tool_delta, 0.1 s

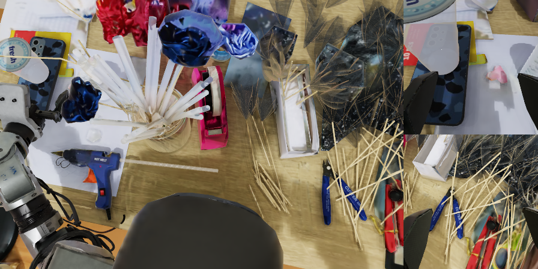R 360 523 -13, -29 58 76, 94 3 33, 82. L -312 640 231, 12 47 87, 99 1 -14, 77. Camera 708, 0 98 22, 100 0 0

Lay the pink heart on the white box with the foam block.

R500500500 L497503498492497503495
